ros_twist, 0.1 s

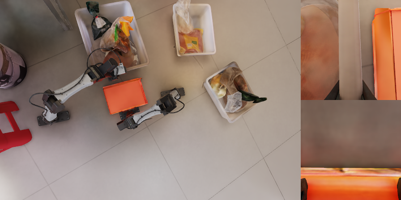R -58 -71 34, 35 0 -94, -7 100 -2, 98. L 215 -46 169, 12 -53 -84, -99 -9 -9, 17. Camera -19 -13 1220, 1 -20 -98, -20 -96 19

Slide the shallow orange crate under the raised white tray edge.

right_twist: {linear: {x: 0.063, y: 0.018, z: 0.000}, angular: {x: -0.01, y: 0.00, z: -0.05}}
right_gripper: {position: 0.098}
left_twist: {linear: {x: 0.007, y: 0.027, z: -0.015}, angular: {x: 0.07, y: 0.06, z: -0.06}}
left_gripper: {position: 0.000}
